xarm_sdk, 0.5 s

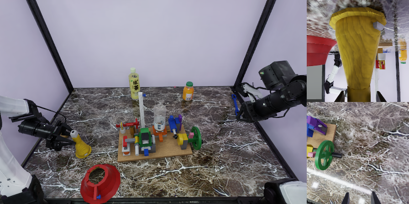R 237 -331 223, 42 21 -88, 27 -96 -10, 26. L 241 336 98, 1 -88 -47, 100 1 0, 41. Camera -171 -6 653, 76 1 -65, 0 -100 -1
right.set_servo_cartesian([236.6, -331.2, 222.8, -173.6, -27.6, 13.0])
right.set_gripper_position(232)
left.set_servo_cartesian([240.6, 336.4, 97.6, 180.0, 62.1, 90.4])
left.set_gripper_position(358)

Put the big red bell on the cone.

right.set_servo_cartesian([236.8, -331.2, 223.0, -173.6, -27.7, 13.0])
right.set_gripper_position(235)
left.set_servo_cartesian([240.5, 355.5, 110.1, 181.8, 61.7, 91.0])
left.set_gripper_position(362)
